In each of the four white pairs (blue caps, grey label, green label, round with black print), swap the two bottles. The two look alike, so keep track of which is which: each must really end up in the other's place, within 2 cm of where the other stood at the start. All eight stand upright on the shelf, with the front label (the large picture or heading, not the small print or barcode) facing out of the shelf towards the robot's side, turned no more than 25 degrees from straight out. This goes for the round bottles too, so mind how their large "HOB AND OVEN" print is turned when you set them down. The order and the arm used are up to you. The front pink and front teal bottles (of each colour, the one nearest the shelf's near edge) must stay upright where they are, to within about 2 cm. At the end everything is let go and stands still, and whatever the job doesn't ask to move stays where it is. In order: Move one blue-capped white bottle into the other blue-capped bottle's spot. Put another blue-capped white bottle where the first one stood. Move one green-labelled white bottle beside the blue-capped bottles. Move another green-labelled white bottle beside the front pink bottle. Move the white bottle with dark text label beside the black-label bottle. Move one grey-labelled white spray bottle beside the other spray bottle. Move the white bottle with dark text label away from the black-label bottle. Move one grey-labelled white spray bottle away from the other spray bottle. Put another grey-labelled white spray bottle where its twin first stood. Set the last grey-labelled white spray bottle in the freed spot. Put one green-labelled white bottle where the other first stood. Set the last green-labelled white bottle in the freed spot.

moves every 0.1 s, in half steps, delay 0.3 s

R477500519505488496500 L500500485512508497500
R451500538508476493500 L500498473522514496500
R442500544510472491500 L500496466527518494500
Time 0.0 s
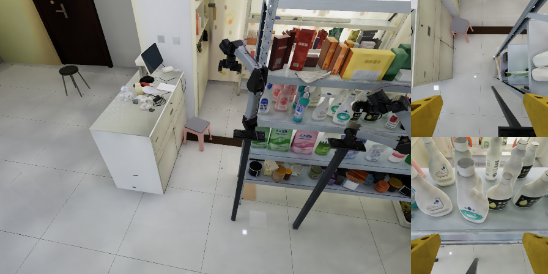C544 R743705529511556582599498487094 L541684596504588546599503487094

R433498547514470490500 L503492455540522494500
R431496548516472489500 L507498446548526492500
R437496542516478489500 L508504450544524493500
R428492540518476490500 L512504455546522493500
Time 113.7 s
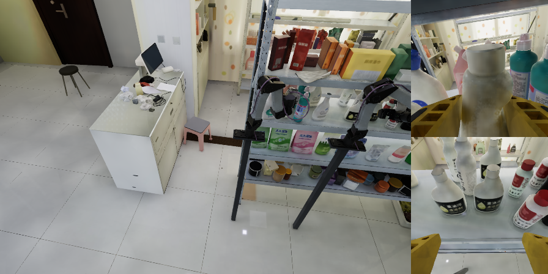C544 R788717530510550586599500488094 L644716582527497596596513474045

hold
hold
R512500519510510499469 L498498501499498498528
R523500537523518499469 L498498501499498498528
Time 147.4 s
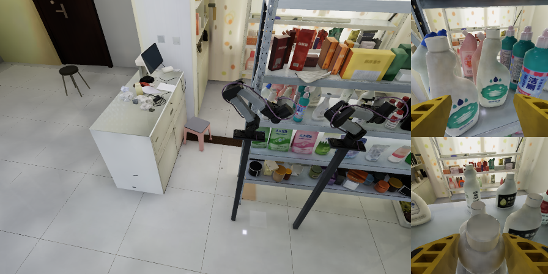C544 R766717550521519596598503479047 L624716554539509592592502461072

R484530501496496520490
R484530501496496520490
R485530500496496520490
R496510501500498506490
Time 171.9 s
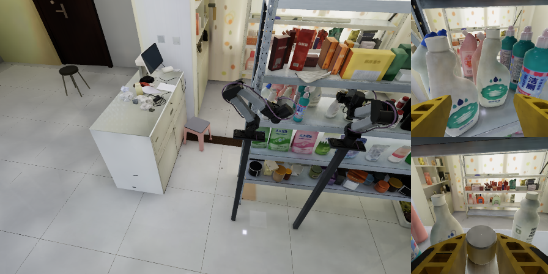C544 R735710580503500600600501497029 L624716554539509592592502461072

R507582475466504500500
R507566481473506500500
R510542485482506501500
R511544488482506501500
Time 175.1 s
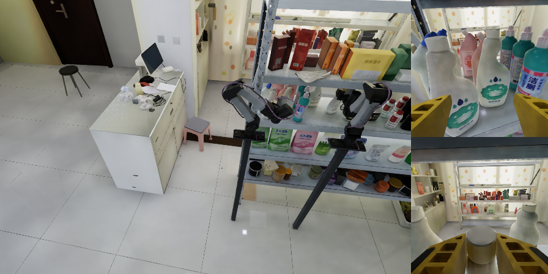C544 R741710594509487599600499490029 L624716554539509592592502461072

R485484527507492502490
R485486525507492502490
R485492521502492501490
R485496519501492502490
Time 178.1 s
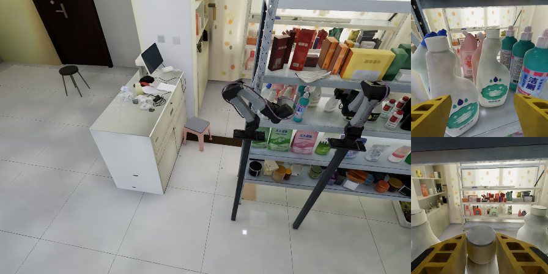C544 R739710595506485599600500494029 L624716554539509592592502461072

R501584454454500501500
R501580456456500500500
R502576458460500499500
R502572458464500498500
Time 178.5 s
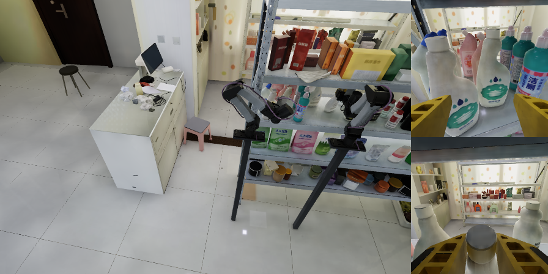C544 R738710589506491599600500494029 L624716554539509592592502461072

R503566460468502499500
R504562463470502498500
R504560472472502498500
R505558475474502497500
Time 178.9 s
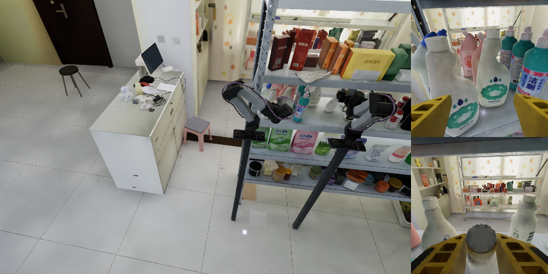C544 R738711584505498600600500495029 L624716554539509592592502461072

R505554474476502497500
R505552475479502498500
R506544479482502497500
R506534486485504498500
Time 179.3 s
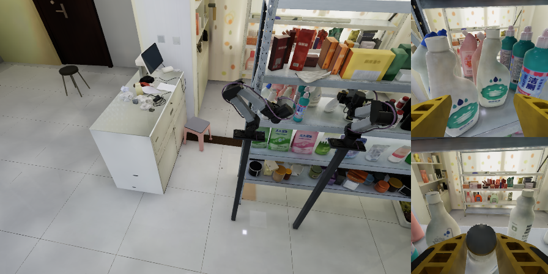C544 R737711581505502600600500495029 L624716554539509592592502461072

R507532488487504498500
R507532489487504498500
R510532493489504497500
R510530493489504497500
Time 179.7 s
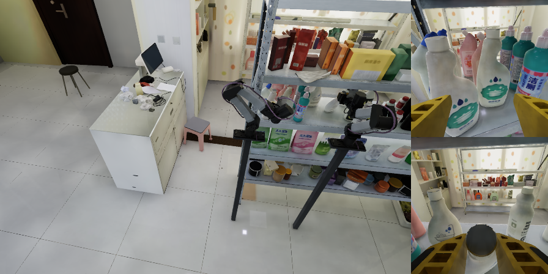C544 R737712579505504600600500495029 L624716554539509592592502461072

R510530493489504497500
R510530493489504497500
R510530493489504497500
R510530493489504497500
R506548486482502501500
R502564479475502505500
R499574475471500507500
R500572471471500507500
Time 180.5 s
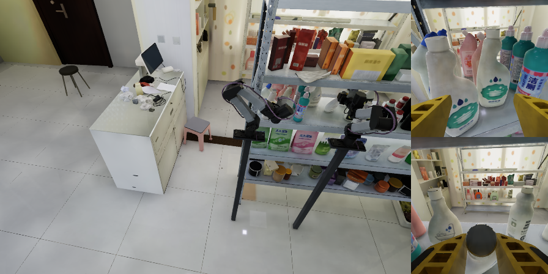C544 R737712579505504600600500495029 L624716554539509592592502461072

R502568470474502504500
R503566468474502504500
R503562468478502502500
R505558475478502502500
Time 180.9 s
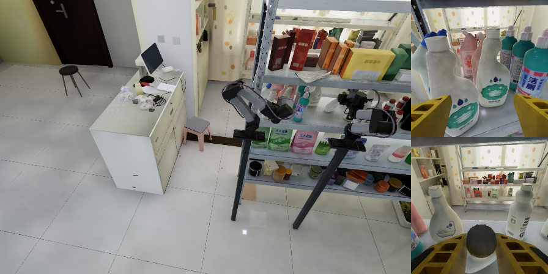C544 R737713577505507600600501495029 L624716554539509592592502461072

R504544478485500500500
R504528480491500498500
R503528482491500498500
R504530486491500498500
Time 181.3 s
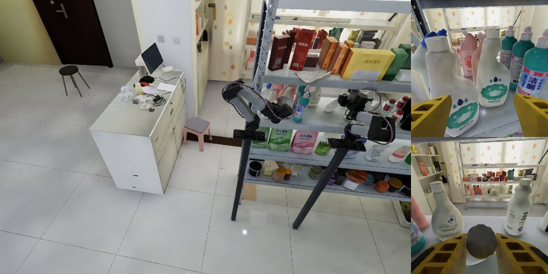C544 R736714574505509599600501495029 L624716554539509592592502461072

R504528493493502498500
R504526493493502498500
R507526494493502498500
R507526494493502498500
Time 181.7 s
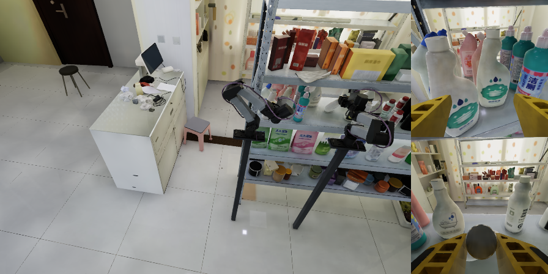C544 R736714573505511599600502495029 L624716554539509592592502461072

R505524494493502498500
R505524494495502497500
R503472497511502495490
R506420500527502492490
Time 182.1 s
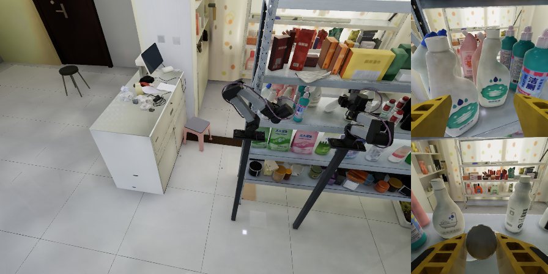C544 R736714572505511599600502495029 L624716554539509592592502461072

R506416500533502492490
R506410500537502491490
R504410501537502491490
R504410501537502491490
R506410500537502491490
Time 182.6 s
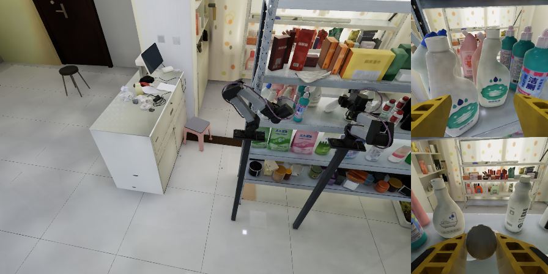C544 R736714572504511599600502495029 L624716554539509592592502461072

R506410500537502491490
R506410500537502491490
R506410500537502491490
R506442498527502492490
R508474498515504494490
R508506498505504494490
R508514498502504493490
R507474508512504486490
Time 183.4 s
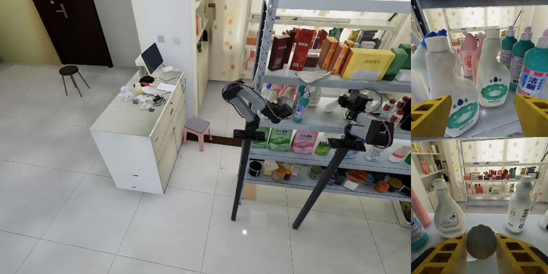C544 R736714572504510599600502496029 L624716554539509592592502461072

R506436519521504479490
R504434526523504472490
R503436530526504467490
R502438535531504464490
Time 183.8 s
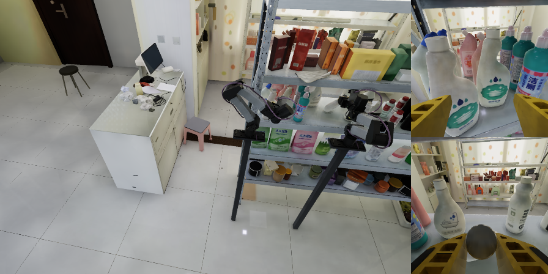C544 R736714573503509600600501497029 L624716554539509592592502461072

R503438537532506461490
R506440540533506457490
R506442542533508455490
R509448545529508452490
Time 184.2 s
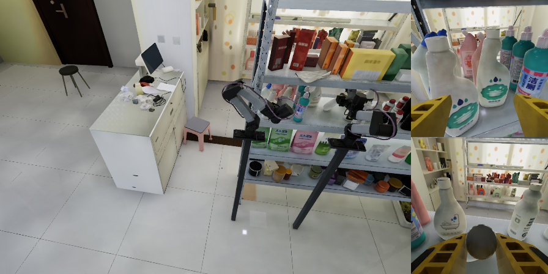C544 R733714578499508600600490502029 L624716554539509592592502461072

R510456547527508450490
R512466547523506449490
R514478546516504449490
R520484546512506450490
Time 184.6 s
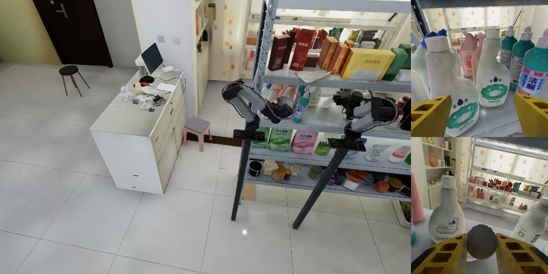C544 R731715586495505600597475506029 L624716554539509592592502461072

R524490547509506452490
R530496545507506452490
R534500544505508453490
R537504541501508456490
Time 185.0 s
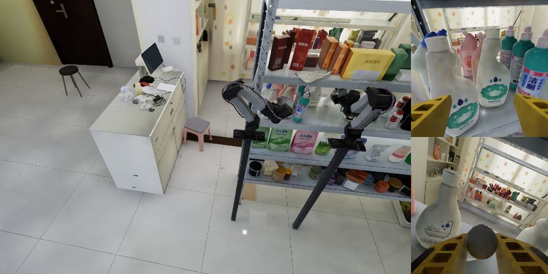C544 R729717593491505599590457510029 L624716554539509592592502461072

R537508541498508459490
R540506536497510463490
R539504534499510467490
R538492530502512472490
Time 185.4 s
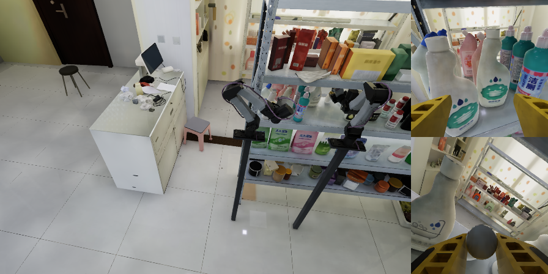C544 R731718599488507599581442514029 L624716554539509592592502461072

R537482527508512477490
R535480519509514483490
R533478513511514486490
R532478509511514488490
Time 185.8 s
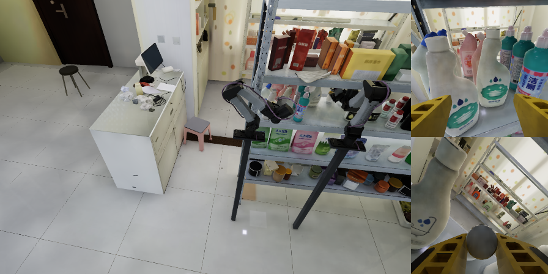C544 R732720604488511599574435517029 L624716554539509592592502461072

R532476509512514490490
R532476509510514491490
R532476509510516491490
R529488506506514492490
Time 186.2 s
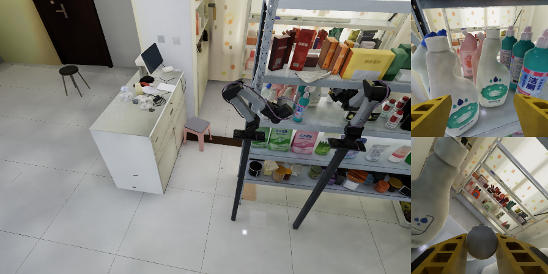C544 R732720604487511599573433517029 L624716554539509592592502461072

R524496503503512495490
R517502501499510498490
R511506501498508499490
R510512499496506499490
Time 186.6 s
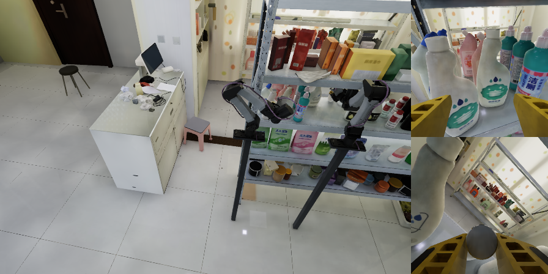C544 R734720605491512599572432515029 L624716554539509592592502461072

R508518500492506500490
R508524498490506503490
R508526498490506503490
R508526498490506503490
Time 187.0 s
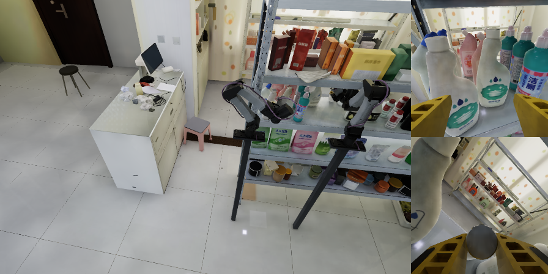C544 R735720605492512599572432514029 L624716554539509592592502461072

R508524498490506501490
R508524498490506501490
R507524496490504501490
R507524496490504503490
R505524496490504503490
R505524496490504503490
R505522496490504503490
R505522496490504503490
R503522497490502503490
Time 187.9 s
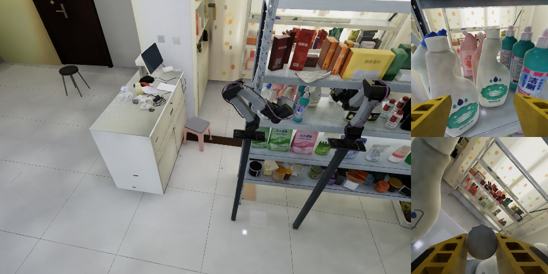C544 R735721605492512599572432514029 L624716554539509592592502461072

R503522495492502502490
R501522496492502502490
R501520496492502502490
R501520496492502502490
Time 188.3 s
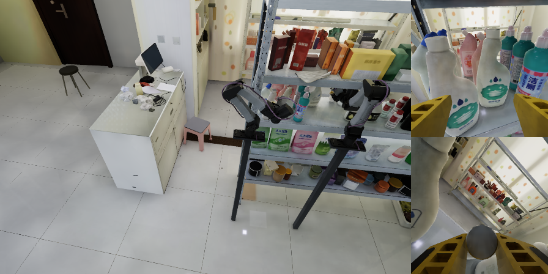C544 R736721605493512599572432514029 L624716554539509592592502461072

R501518496494500502490
R501516496494500502490
R499516496494500502490
R505466503509500495490
R509414510526502488490
R507408508531502486490
R506406505540500486490
R501408504540498486490
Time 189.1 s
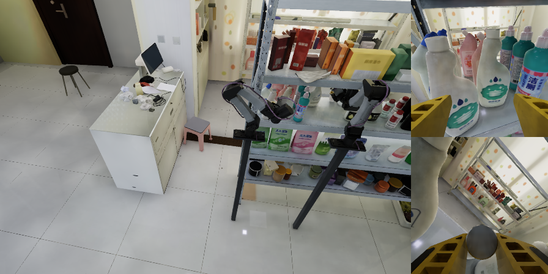C544 R736721605494513599572432513029 L624716554539509592592502461072

R499408504540498486490
R497408503538496487490
R495408504538496487490
R494408502538494487490
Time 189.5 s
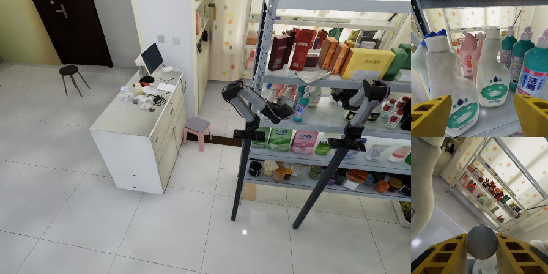C544 R737720605496513599572431512029 L624716554539509592592502461072

R492408502538494487490
R492410502538494489490
R492410502536494489490
R490410503537494491490
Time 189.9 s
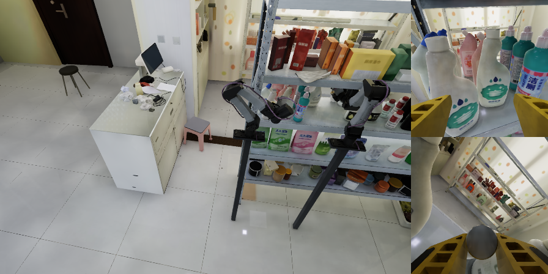C544 R738720605497513599571431511029 L624716554539509592592502461072

R490412503537494491490
R490412503537494491490
R492414502536496494490
R492414502536496494490
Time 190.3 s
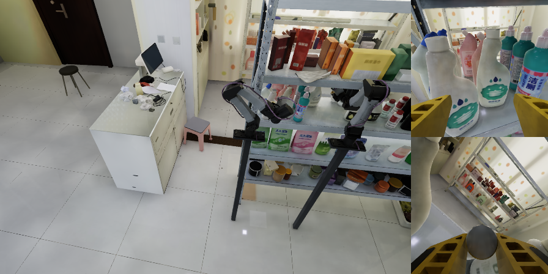C544 R738720605497513599570430511029 L624716554539509592592502461072

R495414504536498494490
R494436500526498496490
R496454499519498501490
R495470497511498503490
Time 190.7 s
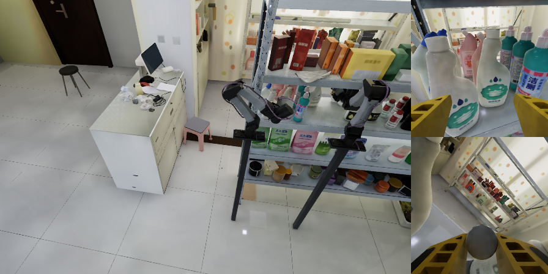C544 R738720605496513599570430512029 L624716554539509592592502461072

R495486497506498505490
R495496497502500506490
R497494497
R498496499501500504490
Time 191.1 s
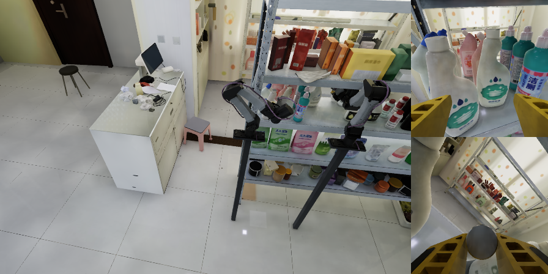C544 R737719605495512599570430512029 L624716554539509592592502461072

R497502497
R497508497497500505490
R497514497495500506490
R497520497493500506490
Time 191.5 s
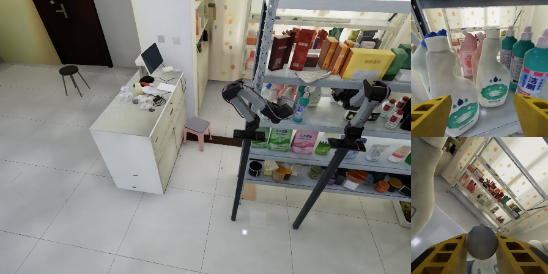C544 R737720605495513599571431513029 L624716554539509592592502461072

R497518497493500506490
R497518497493500506490
R497518497493500506490
R497518497493500506490
R497518497493500506490
R499518496493500506490
R497518497493500504490
R499518496493500504490
R499518496495500504490
R499516496495500504490
R499516496495500504490
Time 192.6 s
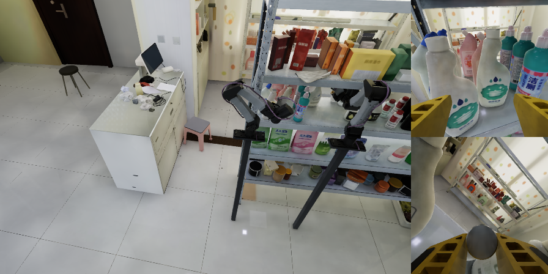C544 R737720605495514599571431513029 L624716554539509592592502461072

R499514498494500502490
R499514498
R498514499
R498514499
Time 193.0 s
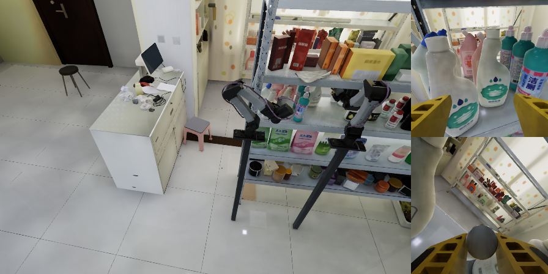C544 R737720605495514599572431513029 L624716554539509592592502461072

R499514498
R502514499
R502512499
R499512498
R499512498
R499512498
R500512500
R500512500
R500512500
R500510500
R516490504507512496490
R531470507518526490490
R539472505518532490490
R547472505520536490490
R546478499513536496490
R544486495507536502490
R544478493507536504490
R548474494507538504490
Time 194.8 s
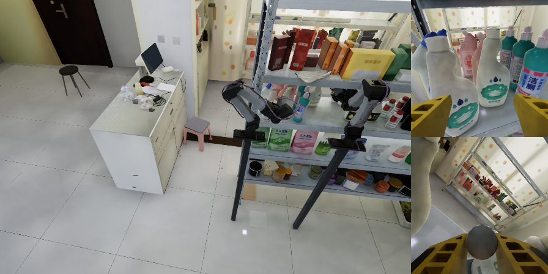C544 R738721605502511599572430506029 L624716554539509592592502461072

R550470493508540506490
R553468495508540506490
R549470498508538506490
R545472503507536508490
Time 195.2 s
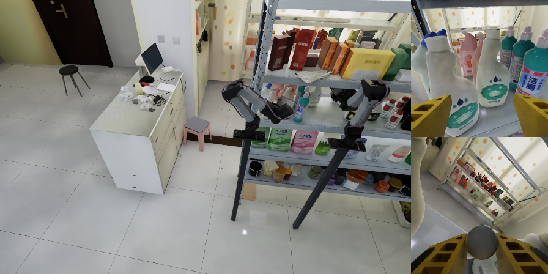C544 R738720605509511599574433500029 L624716554539509592592502461072

R540480501504532507490
R537488497501526504490
R532496495499522502490
R529502493498520501490
